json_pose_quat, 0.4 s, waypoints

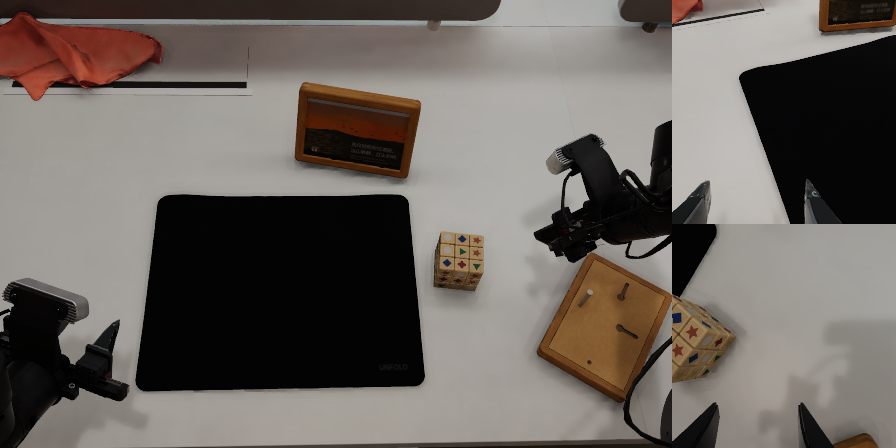R 429 -333 104, 34 42 -84, 52 -83 -20, 43. L 297 221 134, 83 -30 -48, -34 -94 0, 51. Camera 3 -23 857, 50 -4 -87, -2 -100 3
{"right": {"position": [0.429, -0.333, 0.104], "rotation": [0.168, -0.929, -0.240, -0.225], "gripper": 0.043}, "left": {"position": [0.297, 0.221, 0.134], "rotation": [0.087, 0.846, -0.151, 0.504], "gripper": 0.051}}

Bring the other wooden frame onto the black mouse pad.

{"right": {"position": [0.388, -0.357, 0.104], "rotation": [0.098, -0.958, -0.207, -0.174], "gripper": 0.042}, "left": {"position": [0.297, 0.221, 0.133], "rotation": [0.085, 0.846, -0.151, 0.505], "gripper": 0.050}}
